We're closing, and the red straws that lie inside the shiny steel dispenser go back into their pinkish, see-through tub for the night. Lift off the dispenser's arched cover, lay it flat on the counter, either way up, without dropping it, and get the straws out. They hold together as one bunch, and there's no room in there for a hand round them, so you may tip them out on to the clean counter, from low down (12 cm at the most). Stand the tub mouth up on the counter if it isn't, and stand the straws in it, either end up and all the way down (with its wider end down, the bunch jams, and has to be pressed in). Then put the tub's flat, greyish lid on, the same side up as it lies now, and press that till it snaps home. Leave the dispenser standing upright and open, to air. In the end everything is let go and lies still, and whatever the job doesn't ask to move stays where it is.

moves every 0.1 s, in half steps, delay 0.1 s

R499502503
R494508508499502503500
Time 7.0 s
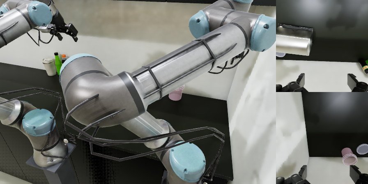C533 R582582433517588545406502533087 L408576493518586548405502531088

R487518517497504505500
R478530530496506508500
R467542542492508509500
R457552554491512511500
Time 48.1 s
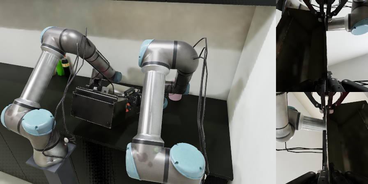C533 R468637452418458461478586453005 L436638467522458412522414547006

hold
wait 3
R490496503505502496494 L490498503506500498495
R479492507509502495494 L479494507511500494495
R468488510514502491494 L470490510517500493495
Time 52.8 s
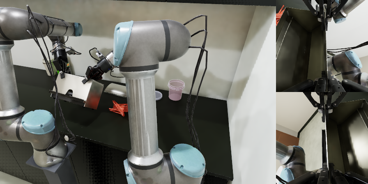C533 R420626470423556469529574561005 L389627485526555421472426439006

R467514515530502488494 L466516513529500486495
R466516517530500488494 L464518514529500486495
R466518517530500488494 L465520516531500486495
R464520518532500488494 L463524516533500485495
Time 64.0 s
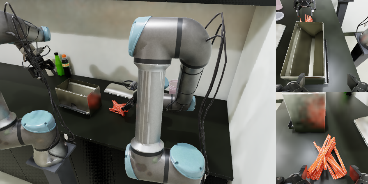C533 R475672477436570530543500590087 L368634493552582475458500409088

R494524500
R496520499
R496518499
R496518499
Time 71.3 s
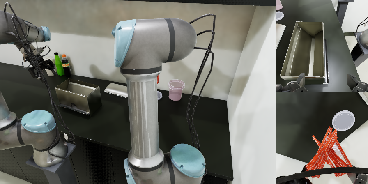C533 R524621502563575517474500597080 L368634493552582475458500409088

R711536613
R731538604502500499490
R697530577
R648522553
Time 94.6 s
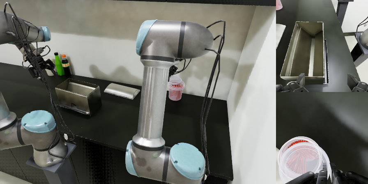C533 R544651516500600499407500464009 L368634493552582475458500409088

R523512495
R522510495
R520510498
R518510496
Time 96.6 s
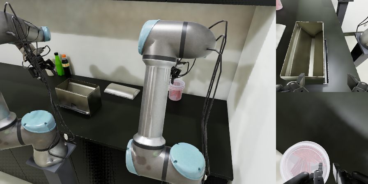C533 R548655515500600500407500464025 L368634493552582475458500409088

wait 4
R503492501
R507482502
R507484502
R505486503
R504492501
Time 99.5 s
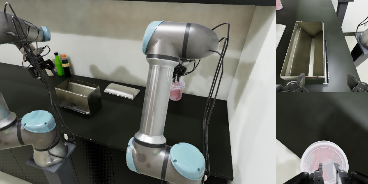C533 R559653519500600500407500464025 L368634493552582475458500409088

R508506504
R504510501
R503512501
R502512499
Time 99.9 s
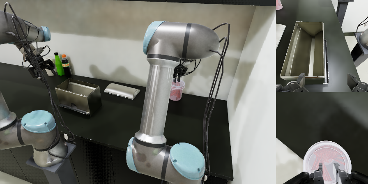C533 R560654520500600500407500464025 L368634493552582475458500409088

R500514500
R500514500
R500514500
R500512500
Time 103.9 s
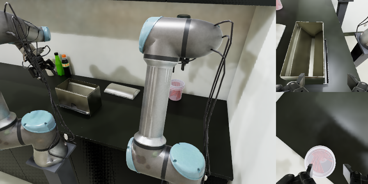C533 R558631512500600499407500464067 L368634493552582475458500409088

R496488495502500499517
R499494498502500499507
hold
hold
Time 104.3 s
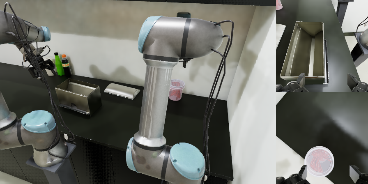C533 R557628511500600500407500464087 L368634493552582475458500409088

hold
hold
hold
hold
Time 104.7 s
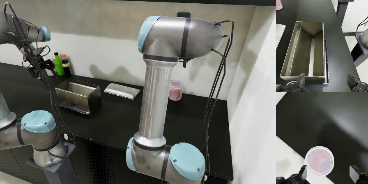C533 R557629511500600500407500464087 L368634493552582475458500409088

hold
hold
hold
hold
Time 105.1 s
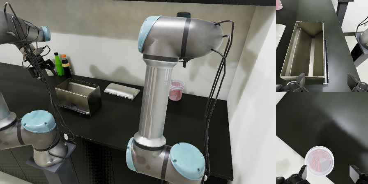C533 R557629511500600500407500464087 L368634493552582475458500409088

hold
hold
hold
hold
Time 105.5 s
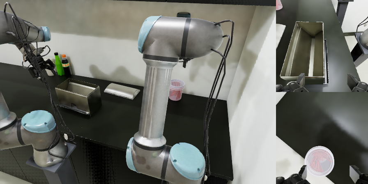C533 R557629511500600500407500464087 L368634493552582475458500409088

hold
hold
hold
hold
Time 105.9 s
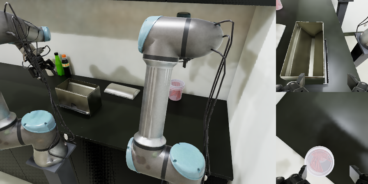C533 R557629511500600500407500464087 L368634493552582475458500409088

done
